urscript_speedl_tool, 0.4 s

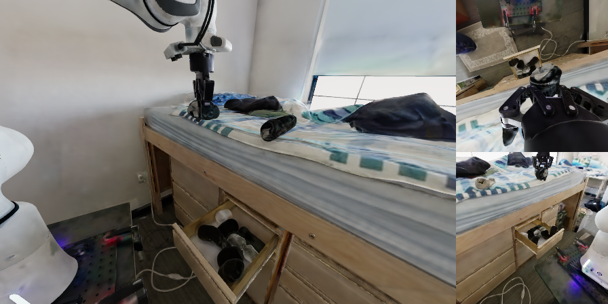R -81 78 539, 2 100 1, -45 0 89, 46. Camera 120, 2 39 92, 100 -6 0

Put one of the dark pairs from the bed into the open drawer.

speedl(in_tool([0.031, -0.036, 0.101, 0.00, 0.00, -0.03]), a=5)
rq_move(238)
